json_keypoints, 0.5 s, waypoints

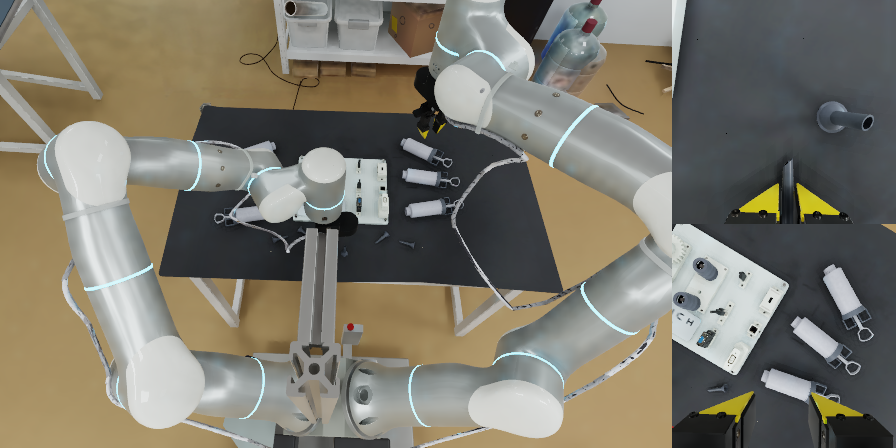R 608 -216 307, 0 0 -100, 50 -86 0, 33. L 414 44 17, 0 0 -100, -99 -12 0, 8. Camera -95 20 1034, 49 0 -87, 4 -100 3
{"right": {"points": [607.4, -216.0, 427.1, 594.7, -192.7, 307.1, 621.4, -238.6, 307.2]}, "left": {"points": [413.7, 43.8, 136.6, 399.8, 42.1, 16.6, 427.5, 45.4, 16.6]}}

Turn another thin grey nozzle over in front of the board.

{"right": {"points": [607.4, -216.0, 427.1, 594.5, -192.5, 307.1, 621.5, -238.8, 307.1]}, "left": {"points": [415.4, 43.3, 136.6, 405.5, 42.1, 16.6, 425.3, 44.5, 16.6]}}
